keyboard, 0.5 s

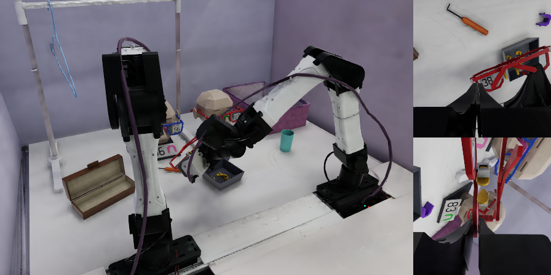R -2 482 813, -55 50 67, -56 -82 15, 4. L -136 421 798, 15 89 43, 87 -33 37, 0. Camera 610, 0 49 87, 100 -1 0

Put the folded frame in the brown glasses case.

R> d16 f3 s8 k2 q14 j3 x4 L> d41 f9 s54 k5 e11 l3 z24
